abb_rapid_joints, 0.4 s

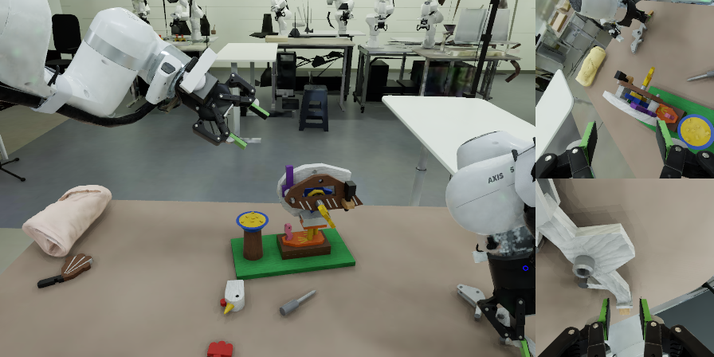R joints -2 -9 11 -145 -11 106 25, 303 -409 35, -43 -28 -86, -8 -94 35, 37. L joints -28 15 18 -93 -64 99 153, 582 56 294, -16 -83 -53, -59 51 -63, 70. Camera -112 2 541, 89 4 -45, 4 -100 0
T_ROB_R: MoveAbsJ [-2.4,-9.2,11.4,-145.5,-10.7,106.1,25.5], vmax, fine, tool0;
T_ROB_R: g_MoveTo 36.6;
T_ROB_L: MoveAbsJ [-28.1,14.7,17.6,-92.7,-63.7,99.4,152.8], vmax, fine, tool0;
T_ROB_L: g_MoveTo 69.9;

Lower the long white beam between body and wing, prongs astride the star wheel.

T_ROB_R: MoveAbsJ [-2.5,-9.0,11.2,-147.2,-11.2,108.2,25.8], vmax, fine, tool0;
T_ROB_R: g_MoveTo 32.4;
T_ROB_L: g_MoveTo 70.1;
